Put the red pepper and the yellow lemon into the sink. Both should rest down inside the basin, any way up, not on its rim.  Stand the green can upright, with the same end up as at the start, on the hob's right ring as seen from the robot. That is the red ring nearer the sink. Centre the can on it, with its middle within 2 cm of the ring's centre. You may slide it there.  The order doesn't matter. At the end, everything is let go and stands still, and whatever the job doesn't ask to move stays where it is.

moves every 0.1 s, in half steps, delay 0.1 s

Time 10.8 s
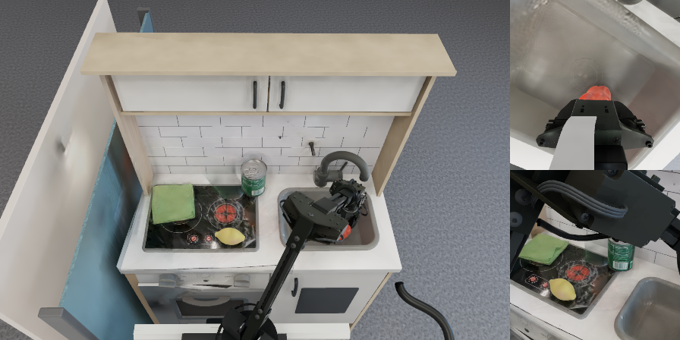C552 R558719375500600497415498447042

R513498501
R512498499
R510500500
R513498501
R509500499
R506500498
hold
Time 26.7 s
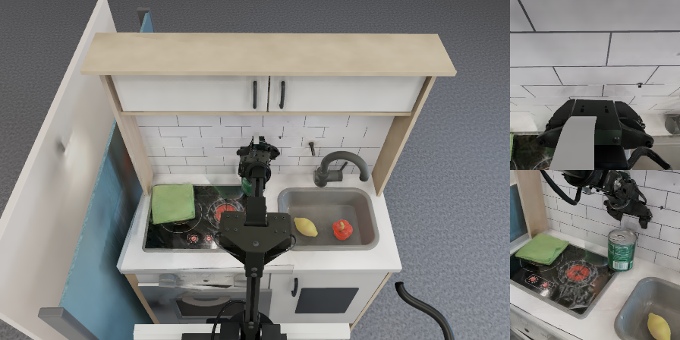C552 R504683408499572570400501499051

R492508499
R494506499
R496506498
R493506497
R494506499
R496506498
R499504498
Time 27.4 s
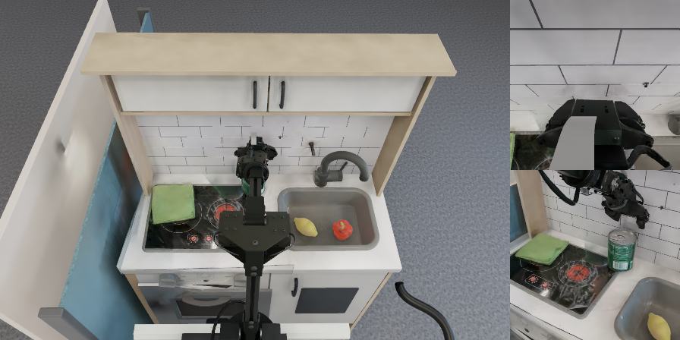C552 R503684408499572569400501498051

hold
hold
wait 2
R499510508
R496520515
R495524513
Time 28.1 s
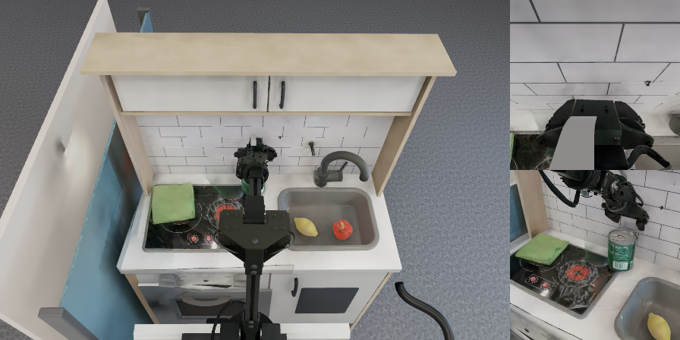C552 R503686409499573569400501498051

R497522507
R498506497
R500502486
R501502487
R500500486
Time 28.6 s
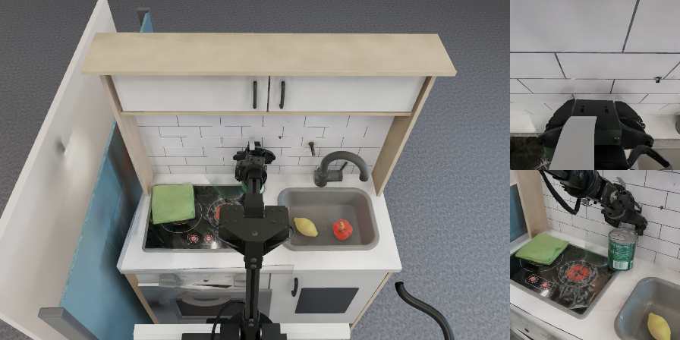C552 R502689409499571570400501498051

R501498484
R502498482
R500500483
R499500481
R500500483
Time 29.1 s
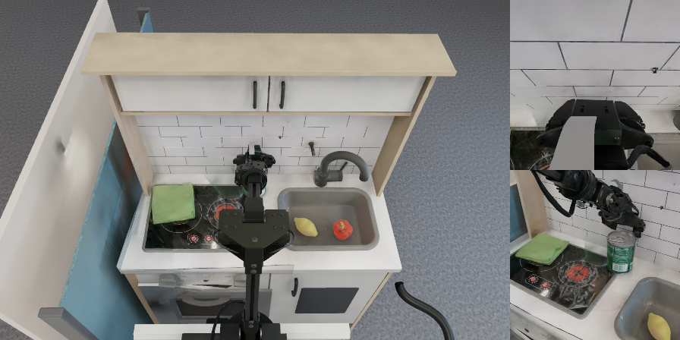C552 R502689406499571571400502497051

R501500487
R500500493
R502500496
R499498496
R499498496
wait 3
R500504497
hold
R502492506491500501500
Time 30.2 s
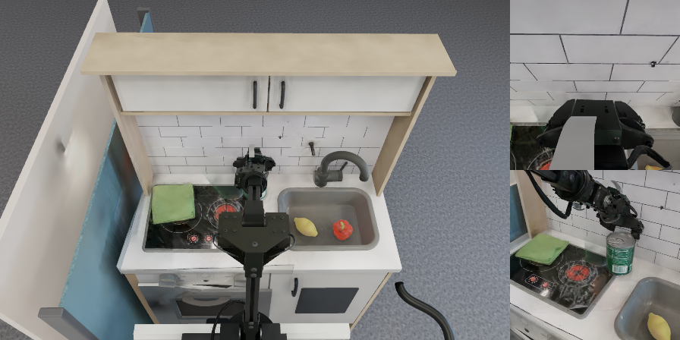C552 R502689405499571570400502497051

R504486512481502501500
R503490522478500500500
R503498529477500499500
R504500524487502499500
R505506518494502499500
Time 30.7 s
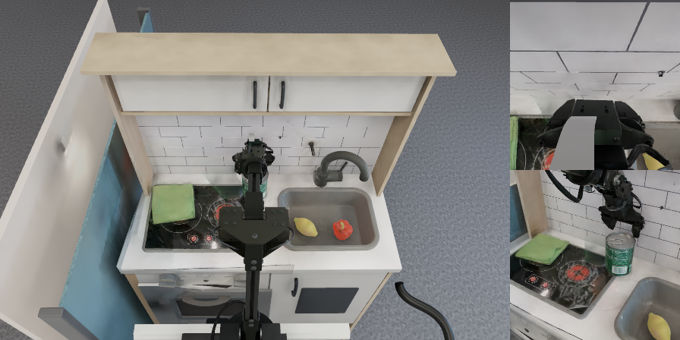C552 R502689406498584555400500496051

R506508515494502499500
R504508517494502499500
R505510514
R505510511500502500500
R505510511500502500500
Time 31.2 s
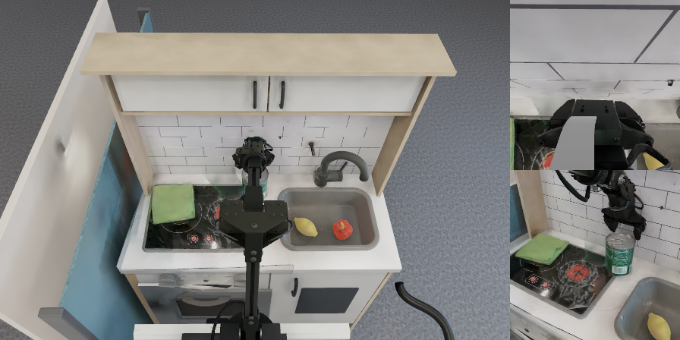C552 R502692408498587549400500496051

R504506509
R503502508
R504496509
R504496509
R504496509
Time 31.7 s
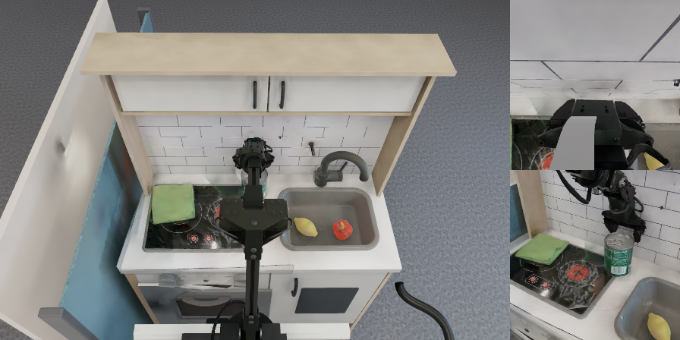C552 R502693408498588548400500496051

R502498506
R502498503
hold
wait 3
R502498489500514500500
R501498477500530500500
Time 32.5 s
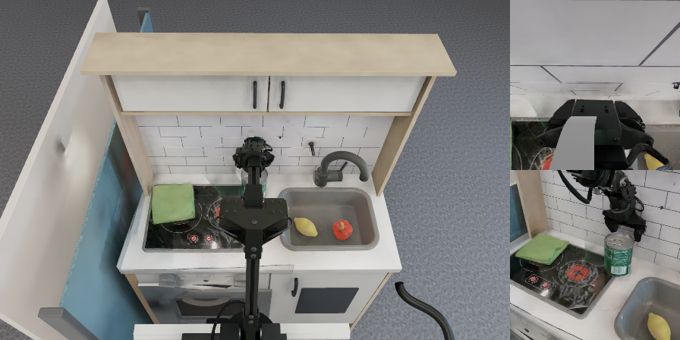C552 R503693408501588548400500502051

R498498470500532500500
R489496466500528500500
R483496465502528499500
R482496464502530499500
R478494464500528500500
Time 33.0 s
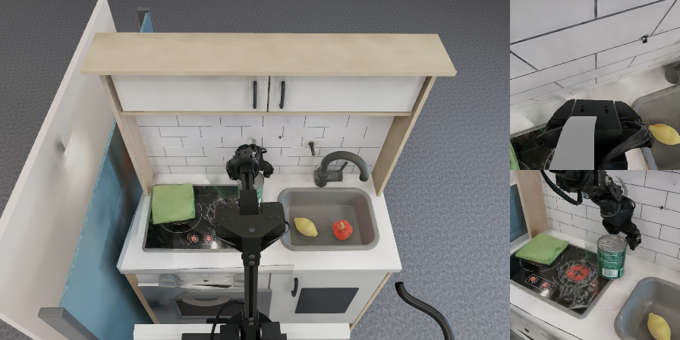C552 R503694402515587547405499532051

R472496463497528500500
R469498463499526498500
R466498465500520500500
R475496478500510500500
R481498479499508498500
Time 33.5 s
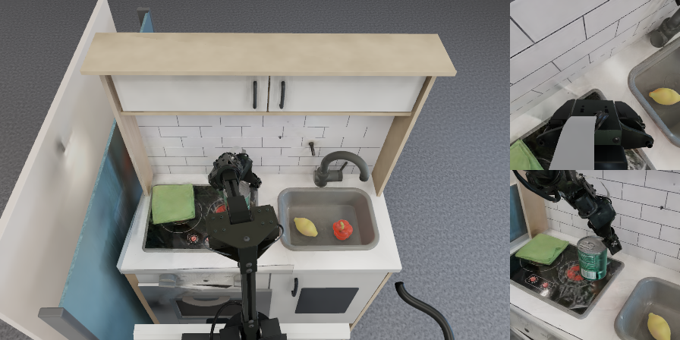C552 R498694395525588541416499554051

R482496478500514500500
R480498478497512500500
R483496483499506498500
R487498485500506500500
R487498485500508500500
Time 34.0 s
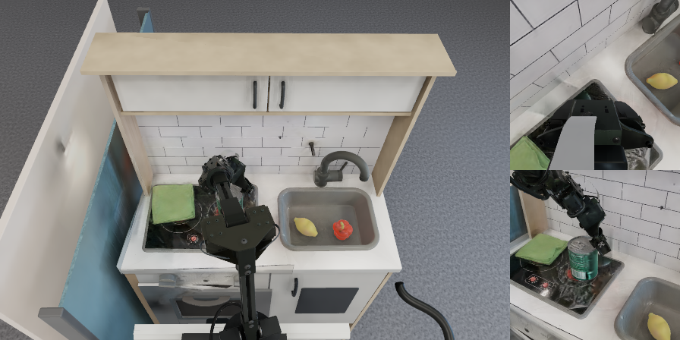C552 R494693391530588538423499563051

R487498482499508498500
R483498483499506498500
R487500485498504501500
R493500490
R497498492
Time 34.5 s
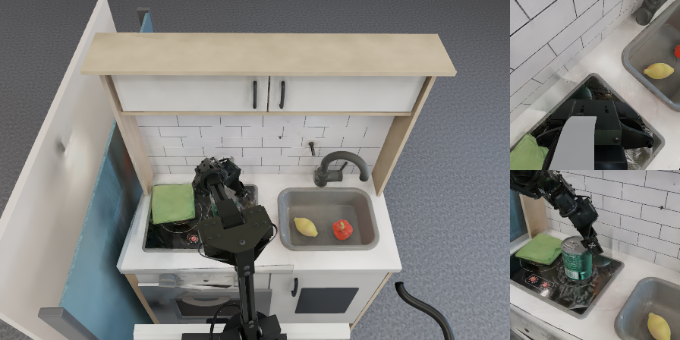C552 R492693389532588536427499568051

R497498492
R498498494
R497498495
R497498495
R499498496
hold
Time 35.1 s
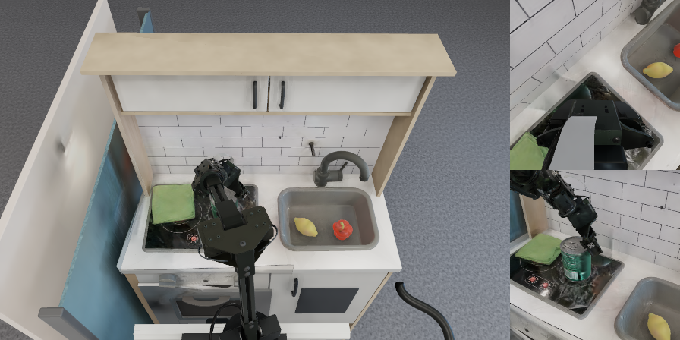C552 R492693388532588536427499568051

hold
hold
R502476503
R505454507
R504436499
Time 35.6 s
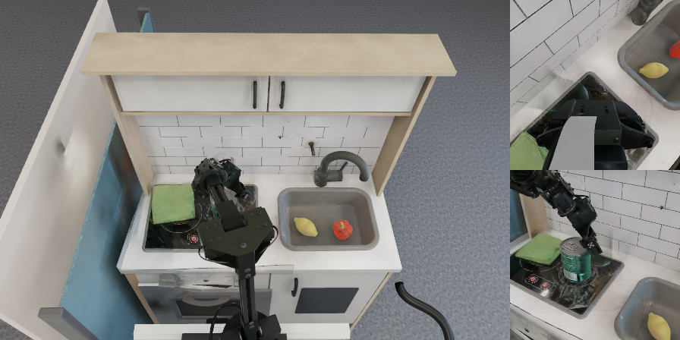C552 R493690387534588534427502568051

R507422495
R508444473
R505468458
R501484453
R498490462
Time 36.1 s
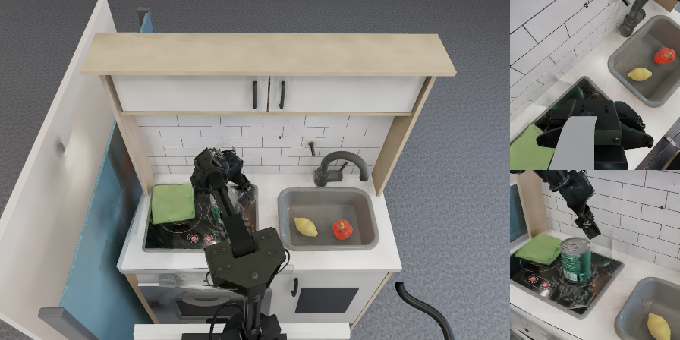C552 R494678380533587536426500568051

R498492470
R500494476
R500496478
R500498483
R499496484
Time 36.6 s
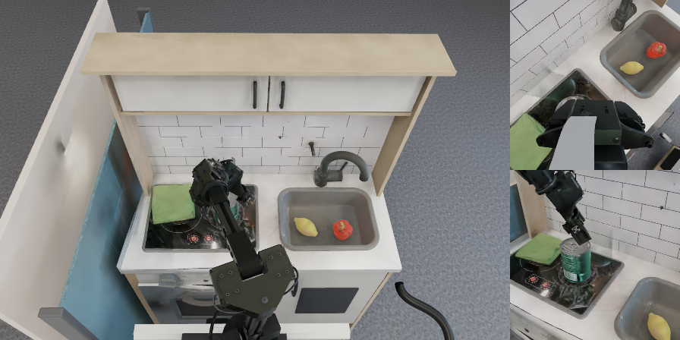C552 R494677374533587536426500568051

R500498486
R498498487
R498496487
R499498491
hold
